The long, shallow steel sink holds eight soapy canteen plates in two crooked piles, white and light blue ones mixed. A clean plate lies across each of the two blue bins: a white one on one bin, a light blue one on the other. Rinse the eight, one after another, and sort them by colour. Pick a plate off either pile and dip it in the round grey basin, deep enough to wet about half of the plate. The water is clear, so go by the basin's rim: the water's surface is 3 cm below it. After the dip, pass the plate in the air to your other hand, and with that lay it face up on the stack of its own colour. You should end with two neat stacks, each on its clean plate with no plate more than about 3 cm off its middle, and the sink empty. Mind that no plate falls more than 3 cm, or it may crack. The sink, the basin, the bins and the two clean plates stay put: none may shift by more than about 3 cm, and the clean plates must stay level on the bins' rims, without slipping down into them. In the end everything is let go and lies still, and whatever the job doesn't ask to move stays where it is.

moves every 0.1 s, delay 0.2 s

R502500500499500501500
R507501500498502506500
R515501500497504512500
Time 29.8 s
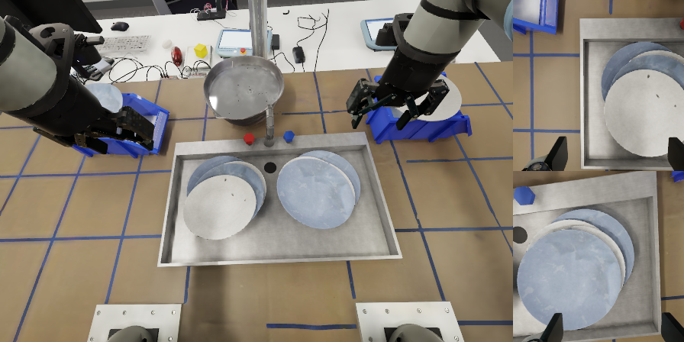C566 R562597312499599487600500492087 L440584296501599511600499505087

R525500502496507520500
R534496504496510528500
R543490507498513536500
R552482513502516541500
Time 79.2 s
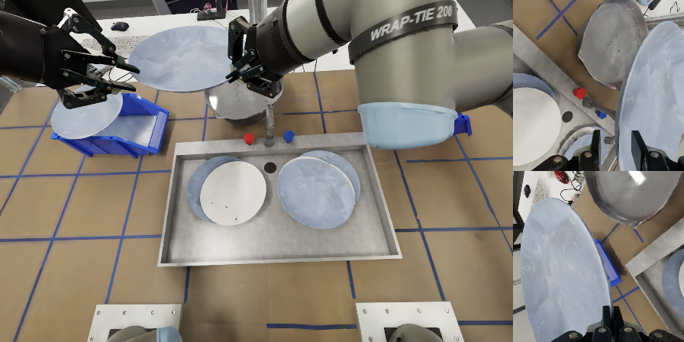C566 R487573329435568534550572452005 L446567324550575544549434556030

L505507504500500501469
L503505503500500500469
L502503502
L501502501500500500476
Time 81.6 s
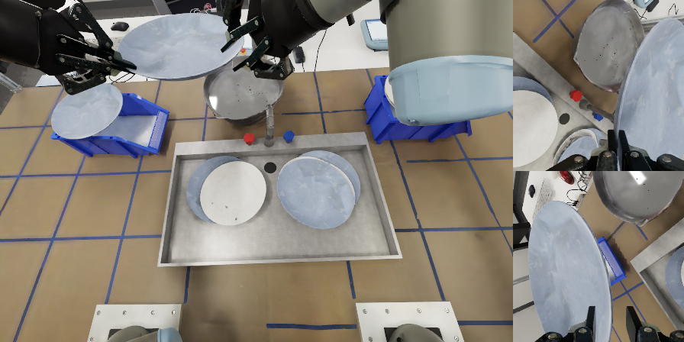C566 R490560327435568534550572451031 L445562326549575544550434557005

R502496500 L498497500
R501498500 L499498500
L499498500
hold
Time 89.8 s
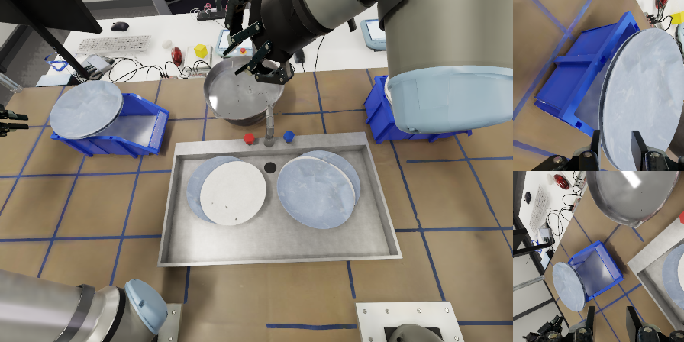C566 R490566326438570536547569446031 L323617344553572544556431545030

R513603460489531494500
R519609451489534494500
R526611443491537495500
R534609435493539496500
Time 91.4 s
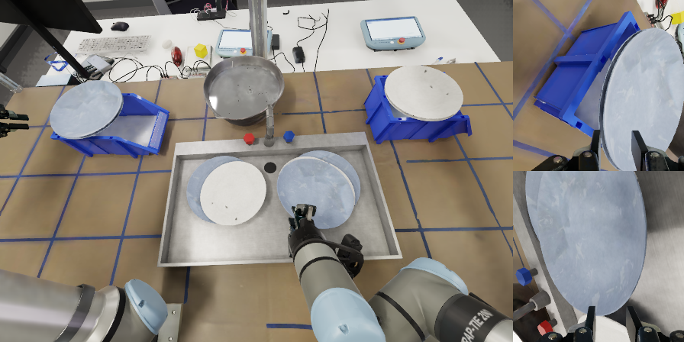C566 R525640273494576564471561426031 L324617344553572544556431545030

R514505487502505501500
R507503493
R504501496
R502501498
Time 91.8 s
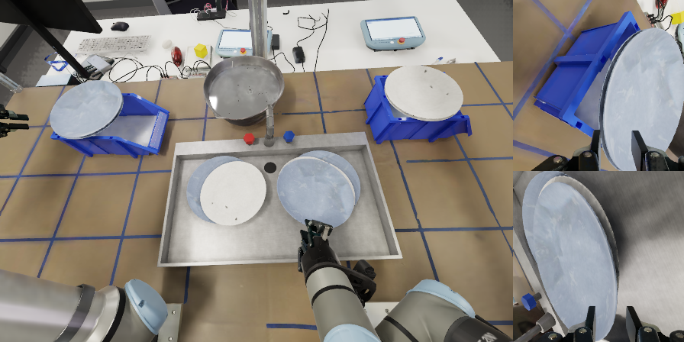C566 R530642268498574567465562430031 L324617344553572544556431545030

R501501499
hold
hold
hold
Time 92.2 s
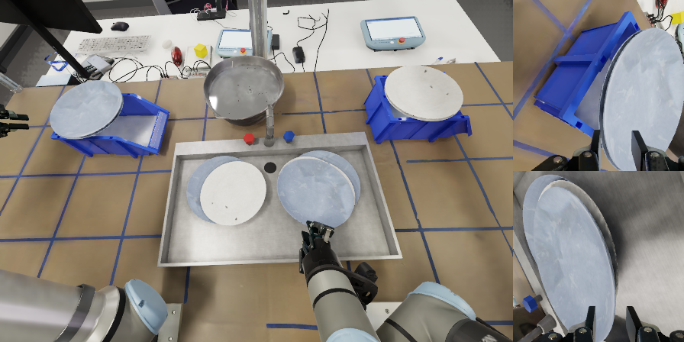C566 R531642268498574567464562430031 L324617344553572544556431545030

hold
R500505504
R500509508
R500513512499500500500
R501516514
R501517516499500501500
R501517516
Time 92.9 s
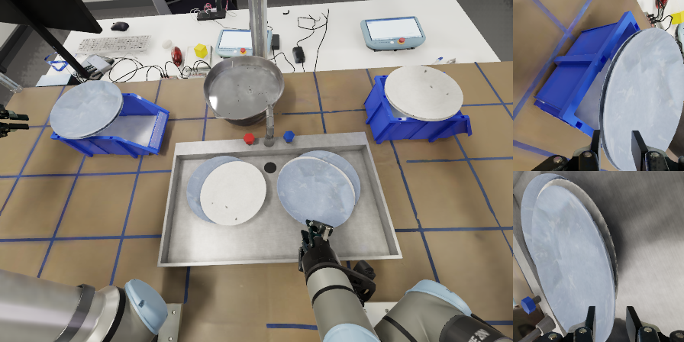C566 R531645270498574567464562430031 L324617344553572544556431545030

R501516515
R501513513
R500511510
R500508508499500500470
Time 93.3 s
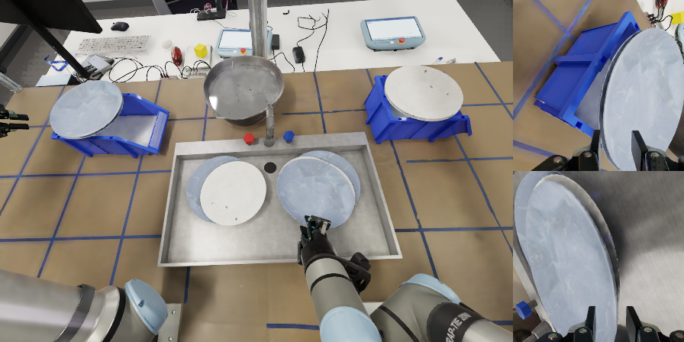C566 R531649273498575566464561430031 L324617344553572544556431545030

R500506507499500500470
R500504505499500500470
R500502504
R500501503500500500481
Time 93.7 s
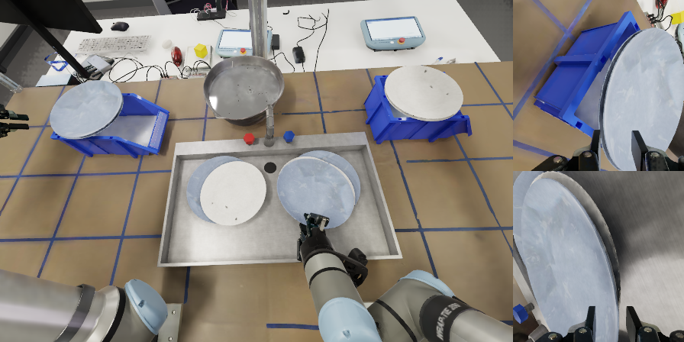C566 R531651275498575566464561429019 L324617344553572544556431545030

R500500502500500500495
R500500502500500500495
R500499501500500500495
R500493501
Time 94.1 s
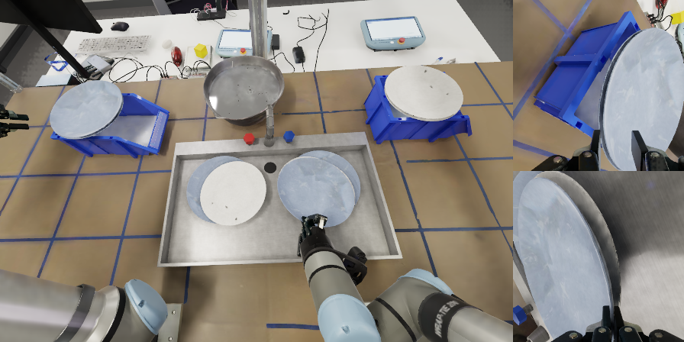C566 R531651275498576565464561429005 L324617344553572544556431545030

R500487501
R500481500
R500478500
R500476500
R500476500
R500482500
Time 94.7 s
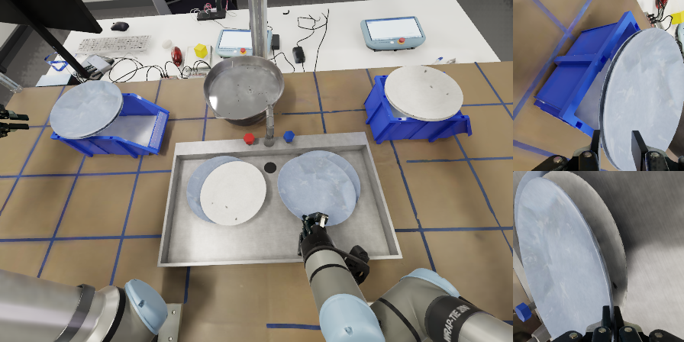C566 R531647275498576565464561429005 L324617344553572544556431545030

R500487500
R500492500
R500496500
R500498500
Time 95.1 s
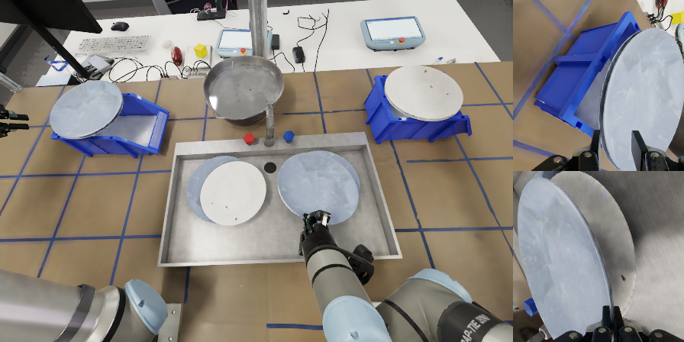C566 R531643276498576565464561429005 L324617344553572544556431545030

R500498500
R500499500
hold
hold
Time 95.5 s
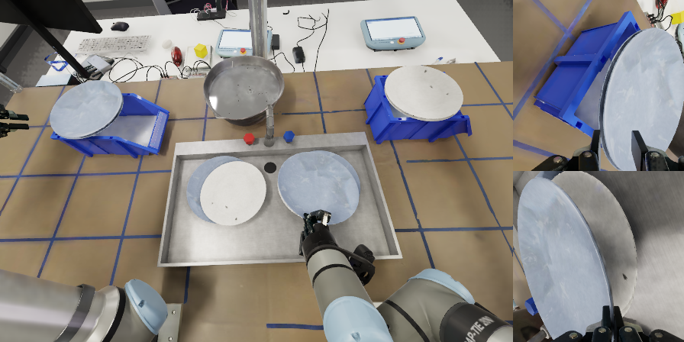C566 R531642276498576565464561429005 L324617344553572544556431545030

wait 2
R500497507
R501487527501501498495
R504472556501502495495
R512454588501503492495
R524436614500505489495
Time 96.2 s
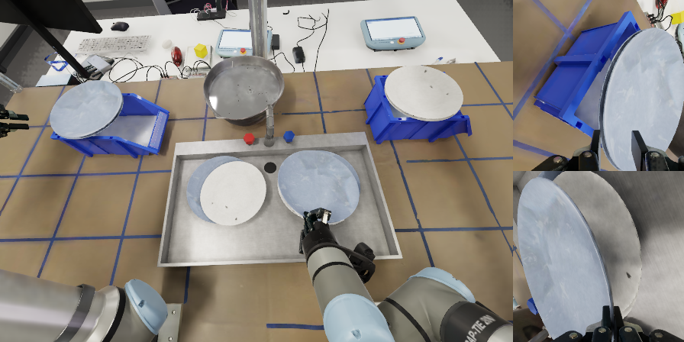C566 R531640279499575566464561430005 L324617344553572544556431545030

R523445596500504491495
R535434604500504490495
R546426604499504489495
R539440582499504491495
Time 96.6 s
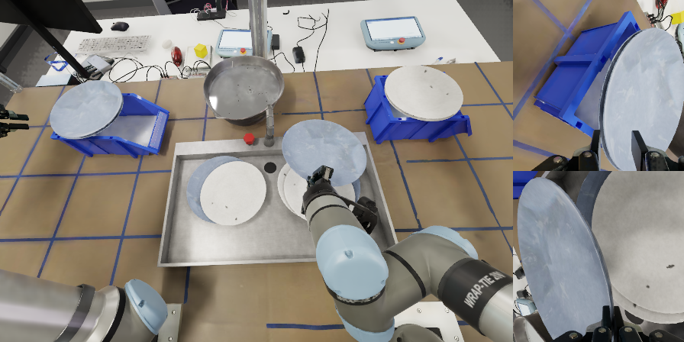C566 R535627303507575566467564431005 L324617344553572544556431545030

R547435581499504491495
R548439570499504492495
R543448557499503493495
R532462540499502495495
